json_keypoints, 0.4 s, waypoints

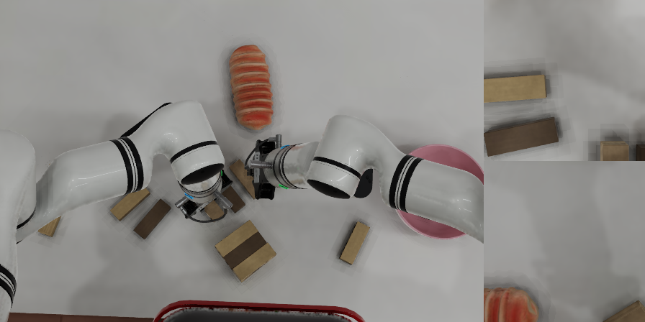R 350 5 43, 17 29 -94, -98 -1 -19, 0. L 302 78 31, 0 1 -100, 66 -75 -1, 21. Camera 104 15 1061, 25 1 -97, 4 -100 0
{"right": {"points": [329.2, -29.8, 156.2, 360.0, 4.9, 45.0, 340.4, 4.6, 41.3]}, "left": {"points": [301.8, 77.5, 151.3, 315.2, 63.0, 31.2, 288.3, 93.9, 31.4]}}

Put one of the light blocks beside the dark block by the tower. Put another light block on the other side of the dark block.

{"right": {"points": [349.8, -38.9, 156.1, 369.7, 1.3, 44.4, 354.8, -10.9, 39.1]}, "left": {"points": [297.6, 74.0, 136.6, 315.5, 52.4, 16.6, 279.5, 95.5, 16.6]}}
